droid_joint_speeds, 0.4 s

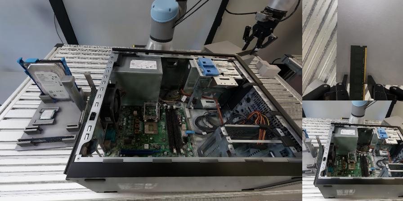R joints 152 -88 126 -128 -91 -53, 431 -81 92, 0 1 -100, -41 91 1, 41. Camera -107 -668 385, 9 65 -75, 100 -5 7

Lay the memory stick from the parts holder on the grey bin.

[-0.01, -0.11, -0.08, 0.19, 0.00, 0.03, 0.54]
